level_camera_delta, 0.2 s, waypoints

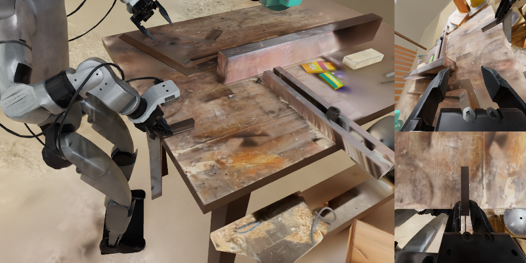R -66 465 485, 51 82 27, 46 1 -89, 14. L -96 341 753, 66 47 -58, -74 56 -39, 55. Camera 497, 0 70 72, 100 -1 0

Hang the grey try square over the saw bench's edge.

R505502505500500500486 L500500500500500500501
